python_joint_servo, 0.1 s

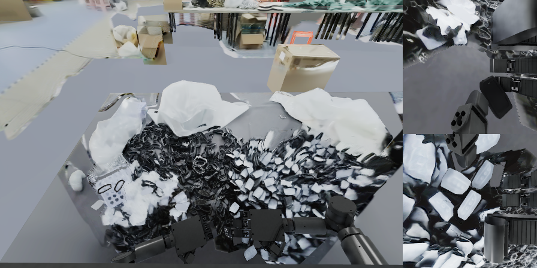R joints -91 101 -83 75 69 -86 50, 316 -187 52, 17 2 -98, -52 -85 -11, 61, tips -59 -56 143, -75 -126 141, -51 -144 139, -6 -90 63. L joints -83 -101 -84 42 -102 -59 -9, 310 11 11, 13 7 -99, 72 -69 4, 22, tips -57 93 118, -60 125 120, -32 136 121, -11 105 33. Torso joints 161. Base. Camera 56 -1 831, 71 0 -70, 0 -100 0
right.servo_j([-1.580, 1.771, -1.443, 1.313, 1.196, -1.507, 0.876])
right.gripper.move(0.061)
right.move_thumb(-0.059, -0.056, 0.143)
right.move_index(-0.075, -0.126, 0.141)
right.move_middle(-0.051, -0.144, 0.139)
right.move_ring(-0.006, -0.090, 0.063)
left.servo_j([-1.452, -1.760, -1.467, 0.739, -1.789, -1.033, -0.157])
left.gripper.move(0.022)
left.move_thumb(-0.057, 0.093, 0.118)
left.move_index(-0.060, 0.125, 0.120)
left.move_middle(-0.032, 0.136, 0.121)
left.move_ring(-0.011, 0.105, 0.033)
torso.move(0.161)
base.move(0.000, 0.000, 0.000)

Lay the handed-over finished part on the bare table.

right.gripper.move(0.064)
right.move_thumb(-0.059, -0.057, 0.142)
right.move_ring(-0.006, -0.090, 0.064)
left.servo_j([-1.454, -1.759, -1.460, 0.755, -1.786, -1.034, -0.175])
left.gripper.move(0.040)
left.move_thumb(-0.057, 0.086, 0.125)
left.move_index(-0.062, 0.128, 0.121)
left.move_middle(-0.038, 0.152, 0.127)
left.move_ring(-0.011, 0.105, 0.032)
